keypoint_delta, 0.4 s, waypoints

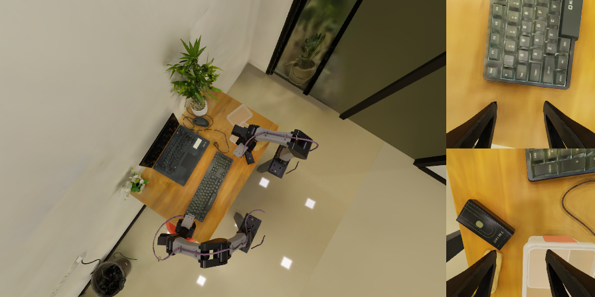R 141 1221 234, -8 98 -18, -83 4 56, 55. L -188 1258 -211, 18 91 38, 94 -4 -35, 53. Camera 1307, 1 98 18, 100 -1 0

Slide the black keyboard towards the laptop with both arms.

R445511491493496484488495476 L500500501502501495494499501
